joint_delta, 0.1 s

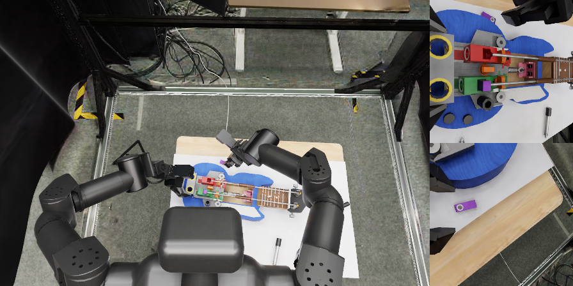R joints -64 -24 103 -67 -70 41 5, 473 -98 88, 16 26 -95, 81 -59 -2, 49. L joints -46 44 -88 -92 20 15 -37, 349 68 124, -7 -61 -79, -99 11 0, 88. Camera 59 -16 1364, 36 -1 -93, 3 -100 2

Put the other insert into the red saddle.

R522501530531647393615501 L500500500500500500500459
